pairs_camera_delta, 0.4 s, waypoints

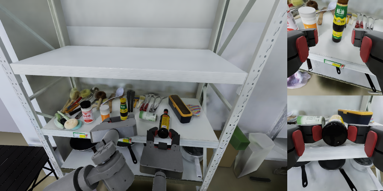R 118 212 811, 18 -34 92, 98 10 -16, 41. L -133 138 794, -7 -2 100, 99 -9 7, 106. Base. Camera 623, 1 -87 -50

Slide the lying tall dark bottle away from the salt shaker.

R: position x=+3 y=+11 z=-18 rotation rx=+2.2 ry=+0.9 rz=+0.0 grip=-10 | L: position x=+0 y=+0 z=+0 | base forward=+0 left=+0 turn_left=+0.0
